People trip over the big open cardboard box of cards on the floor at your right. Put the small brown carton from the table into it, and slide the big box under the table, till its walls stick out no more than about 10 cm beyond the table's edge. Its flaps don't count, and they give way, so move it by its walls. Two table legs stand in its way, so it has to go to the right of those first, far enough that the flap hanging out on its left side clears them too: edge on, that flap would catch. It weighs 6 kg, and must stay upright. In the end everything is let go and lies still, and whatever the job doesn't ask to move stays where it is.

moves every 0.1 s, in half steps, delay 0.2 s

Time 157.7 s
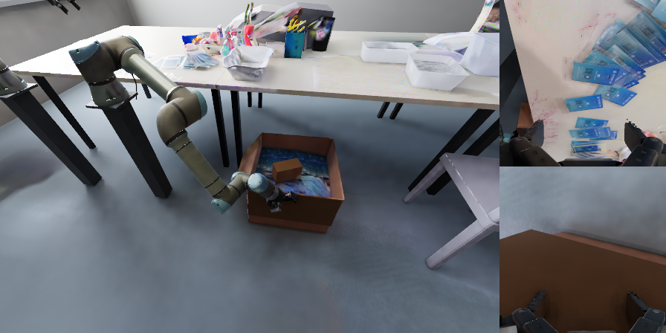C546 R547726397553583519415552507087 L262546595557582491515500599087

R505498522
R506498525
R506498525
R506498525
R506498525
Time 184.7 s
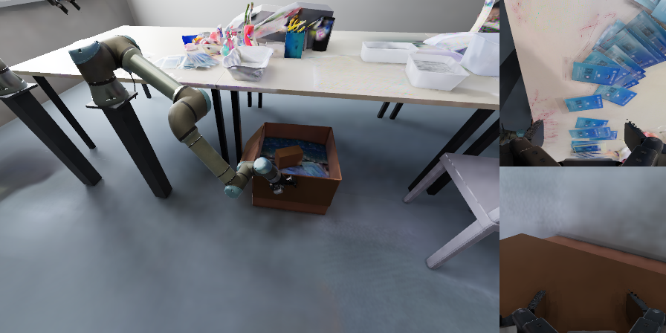C546 R554733428553583518415552507087 L262546595557582491515500599087

R500500500500500500500
hold
R499504490
R497506490
R498504492
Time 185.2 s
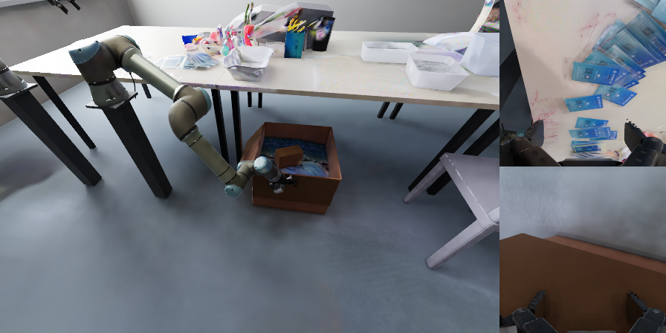C546 R554733428553583518415552507087 L262546595557582491515500599087

hold
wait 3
R501498504
R503496510502498499500
R504494511
R506492513
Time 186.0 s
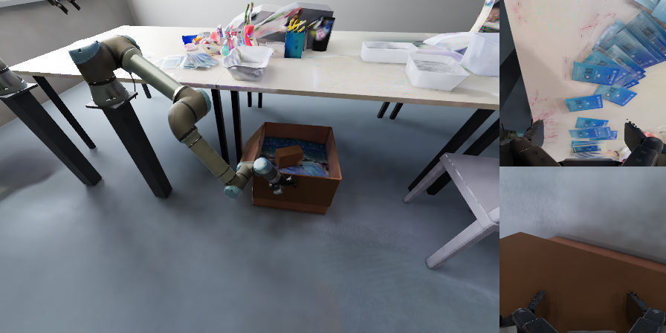C546 R553734427552583518415552507087 L262546595557582491515500599087

R505492509
R504494511
R504492513
R505494517
R506494519
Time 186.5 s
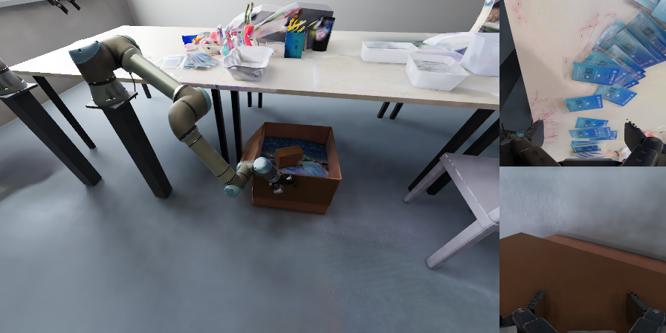C546 R553733428552583518415552507087 L262546595557582491515500599087

R506494521
R507492523
R507492523
R507492523
R507494523
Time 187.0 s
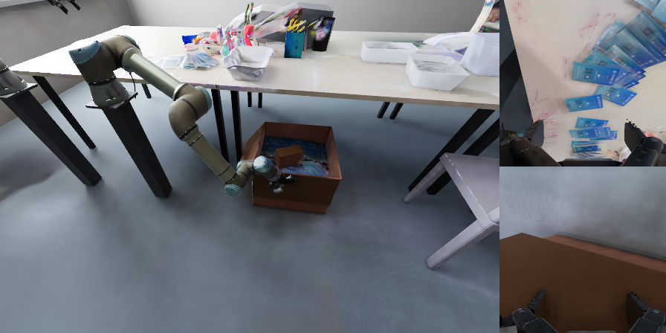C546 R553733429552583518415552508087 L262546595557582491515500599087

R508492525
R506494525
R500500500500500500500
R500500500
R498506488
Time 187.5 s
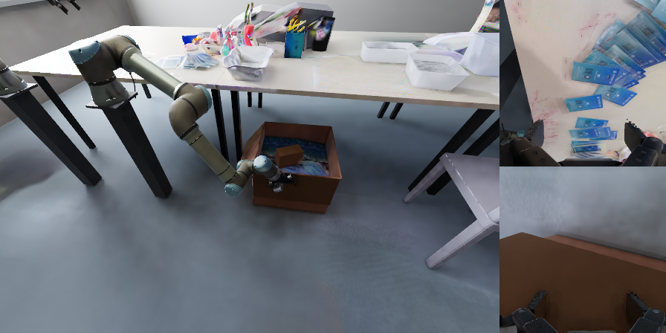C546 R553732430552583518415552508087 L262546595557582491515500599087

R496508493
R498506494
R498502501
hold
R501514498
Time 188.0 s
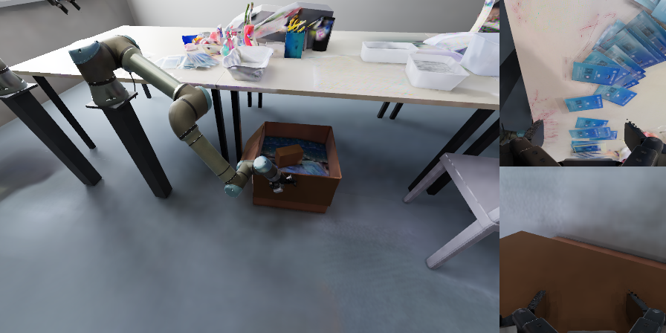C546 R553733429553583518415552508087 L262546595557582491515500599087

R507522496
R503522497
R500512506
R499502511
R502498512
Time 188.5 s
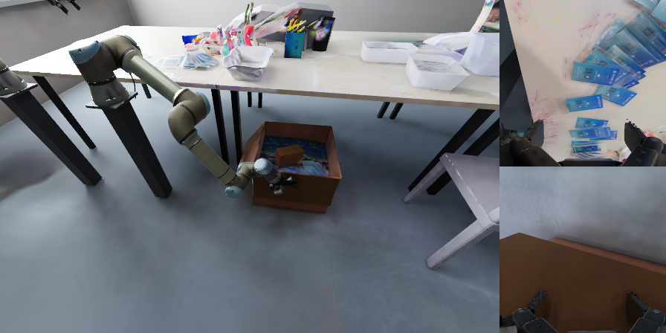C546 R554736428553583518415552508087 L262546595557582491515500599087

R502496512
R505492509
R505492509
R505494511
R504494513
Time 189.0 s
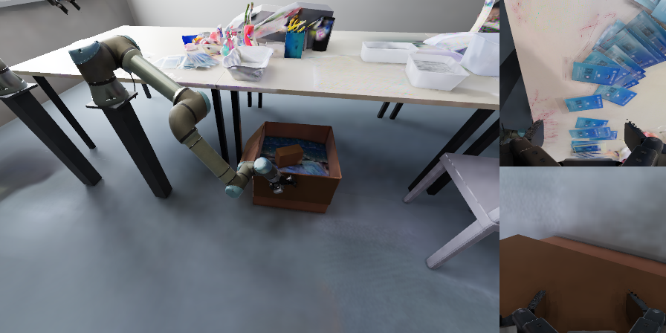C546 R554736430552583518415552508087 L262546595557582491515500599087

R505494517
R506492519
R506494521
R507492523
R505494524
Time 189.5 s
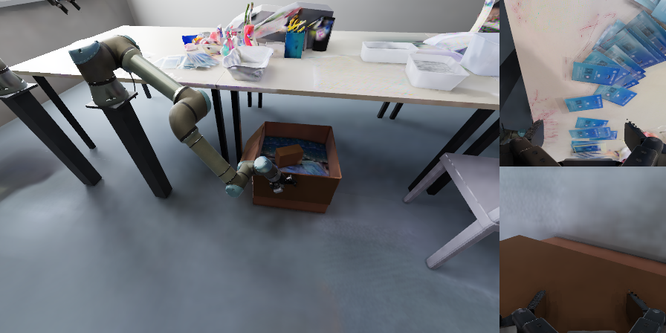C546 R554735430552583517415552508088 L262546595557582491515500599087

R505494524
R505494524
R505494524
R506494525
R505494524
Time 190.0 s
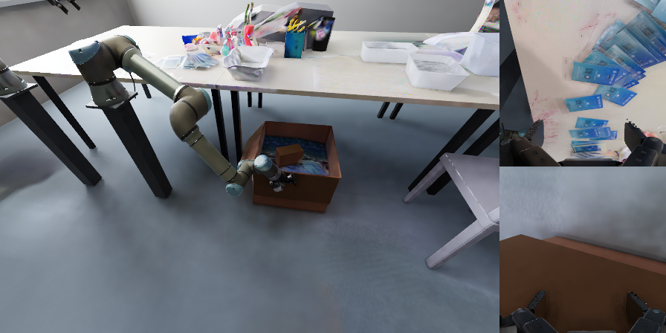C546 R554734432552583517415552508088 L262546595557582491515500599087

R505494524
R505494524
R508494525
R508494525
R506494525
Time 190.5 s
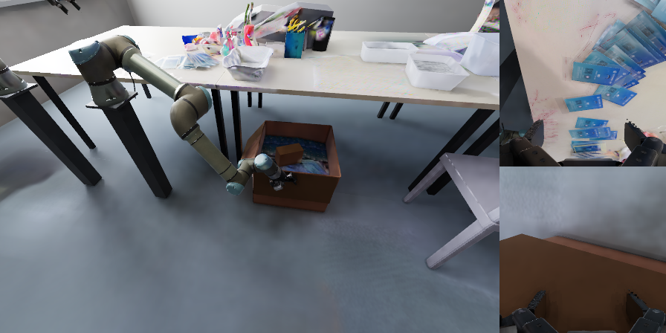C546 R554733433552583517415552508088 L262546595557582491515500599087

R500500500500500500500
R500500500
R497506490
R493510492
R496506495
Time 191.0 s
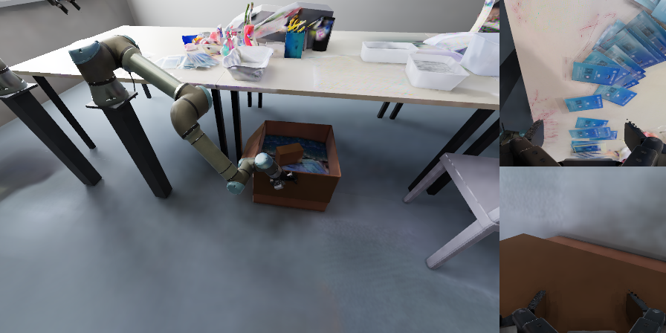C546 R555733434553583517415552508087 L262546595557582491515500599087

hold
hold
hold
hold
R502498506502498499500
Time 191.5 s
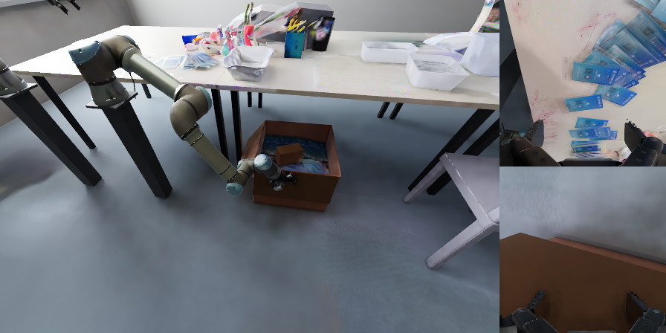C546 R554734433552583517415552508087 L262546595557582491515500599087

R503498510
R502496512
R501498510
R501496510
R504494511
R504494513
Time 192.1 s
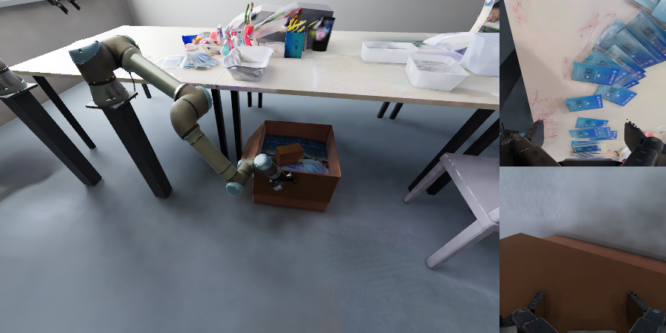C546 R554734434552583518415552508087 L262546595557582491515500599087

R505494515
R506494519
R506492521
R507492523
R505492524
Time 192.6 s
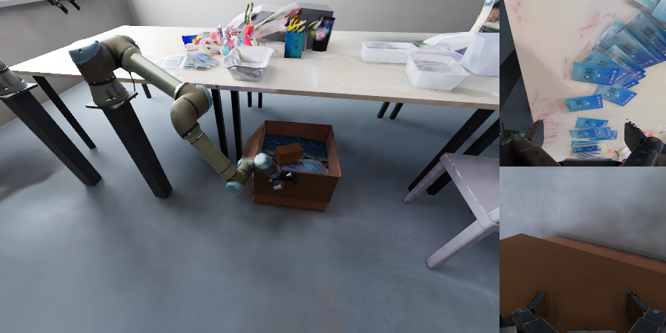C546 R554733434552583517415552508088 L262546595557582491515500599087

R505494524
R505494524
R506494521
R505494524
R505494524
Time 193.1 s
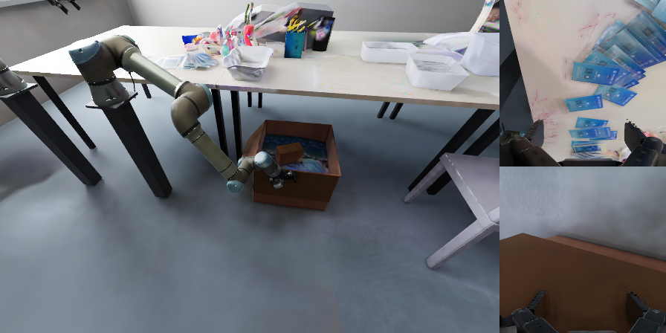C546 R554732436553583517415552509088 L262546595557582491515500599087

R505494524
R505494524
R505494524
R506494525
R505494524
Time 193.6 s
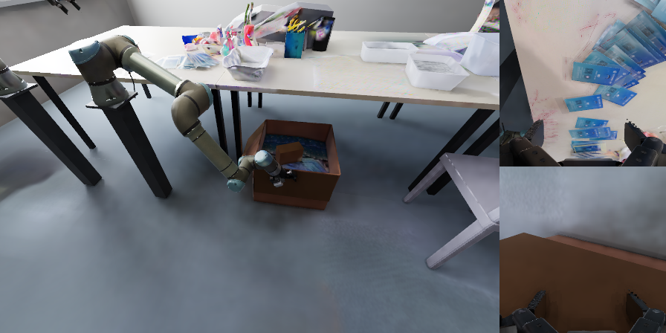C546 R555731437553583517415552509088 L262546595557582491515500599087

R506494525
R505494524
R505494524
R505494524
R505494524
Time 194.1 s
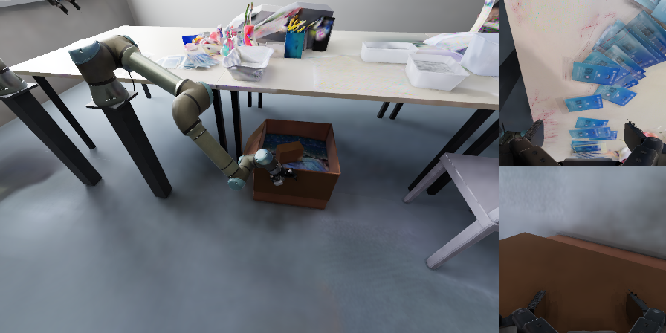C546 R555731439553583517415552509088 L262546595557582491515500599087

R506494525
R506494525
R500500500500500500500
R500500500
R495504497
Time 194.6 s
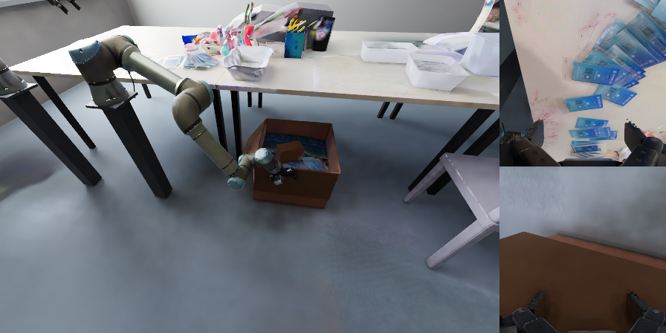C546 R555730440552583517415552509087 L262546595557582491515500599087

hold
hold
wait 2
R503512497
R509522495502498499500
R511530495
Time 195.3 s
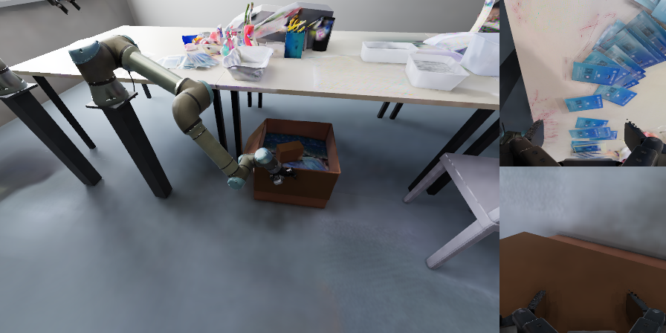C546 R555731440553583517415552509087 L262546595557582491515500599087

R507524496502496499500
R503514503
R503502510
R502498512
R504496513
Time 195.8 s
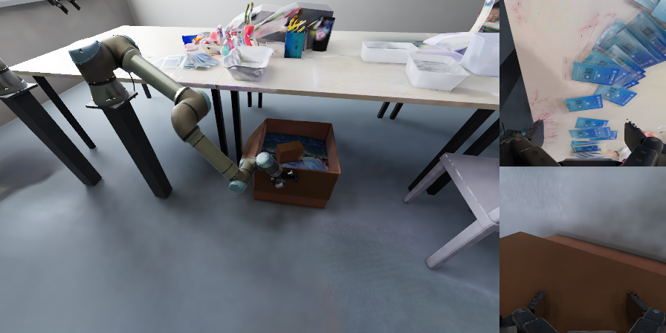C546 R557735439553583519415552507087 L262546595557582491515500599087

R505494515
R505492517
R506492519
R506492521
R508492525
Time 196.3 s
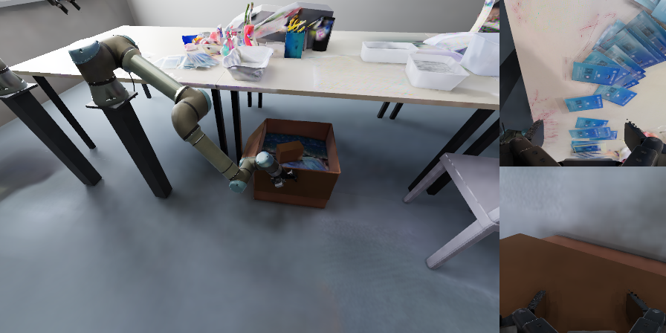C546 R556735440552583518415552508087 L262546595557582491515500599087

R508490525
R508490525
R508490525
R508492525
R508492525
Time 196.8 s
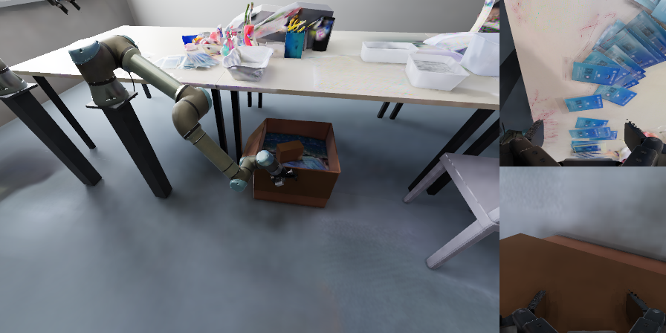C546 R557734441552583518415552508087 L262546595557582491515500599087

R505492524
R500500500500500500500
R500500500
R497508490
R493508492
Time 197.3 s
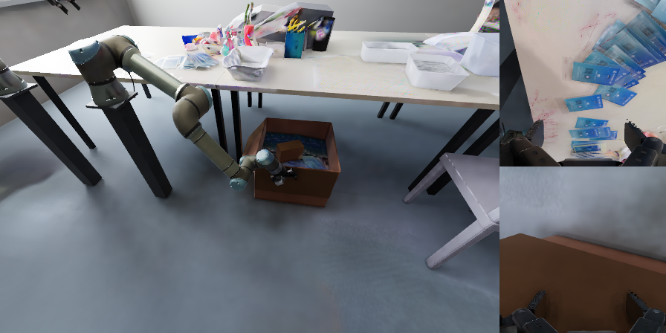C546 R557734442552583518415552508087 L262546595557582491515500599087

R500502494
hold
R504496499
hold
hold
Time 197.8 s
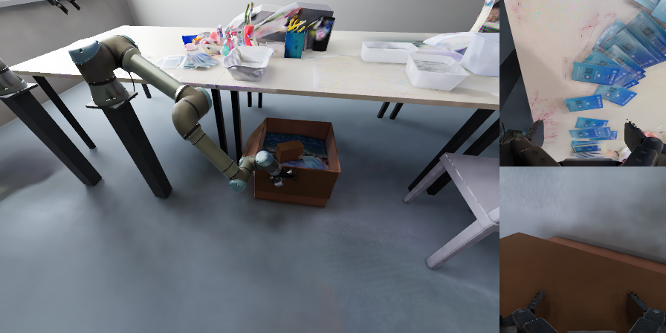C546 R556735441553583518415552508087 L262546595557582491515500599087

R502498506
R501496510500498500500
R502496512
R505490511
R507490510
R506490513
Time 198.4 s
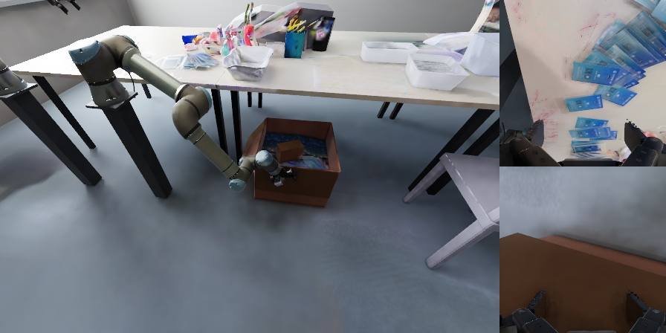C546 R556735442552583518415552508087 L262546595557582491515500599087

R507490515
R507490517
R508490520
R509490522
R508488525
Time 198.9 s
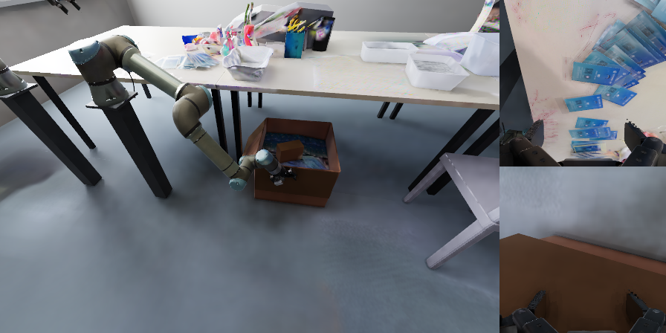C546 R556735442552584518415551508087 L262546595557582491515500599087

R507490523
R508490525
R500500500500500500500
R500500500
R497506490
